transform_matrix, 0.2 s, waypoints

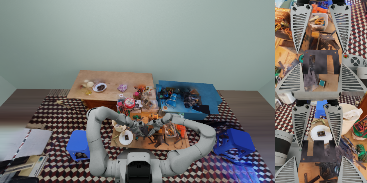R 383 -117 262, -5 57 -82, 100 8 0, 118. L 378 -63 259, 6 -49 -87, -100 -9 -2, 99. Camera -69 18 1460, 65 -2 -76, -1 -100 2
right matrix: -0.066 0.997 -0.050 0.383 0.817 0.083 0.571 -0.117 0.573 -0.003 -0.819 0.262; gripper: 0.118
left matrix: 0.072 -0.996 0.060 0.378 -0.864 -0.093 -0.495 -0.063 0.498 -0.016 -0.867 0.259; gripper: 0.099

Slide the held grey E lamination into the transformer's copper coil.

right matrix: -0.068 0.996 -0.051 0.382 0.817 0.085 0.571 -0.112 0.573 -0.003 -0.819 0.260; gripper: 0.120
left matrix: 0.075 -0.995 0.060 0.377 -0.864 -0.095 -0.495 -0.062 0.498 -0.014 -0.867 0.259; gripper: 0.096
